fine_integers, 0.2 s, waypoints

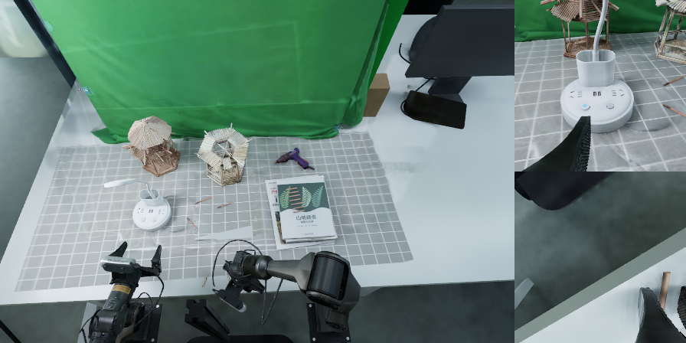R 95 -34 13, 1 -1 -100, 54 84 0, 20. L 176 277 140, 95 -10 -28, -11 -99 -1, 100. Camera -111 -49 1025, 54 -3 -84, -2 -100 2
9490,-3387,1327,8748,30102,-63,2014,17644,27730,13999,24679,-1517,18449,9980

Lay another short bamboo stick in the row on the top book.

9490,-3387,1327,8748,30102,-63,0,17651,27728,14021,24671,-1512,18455,9980
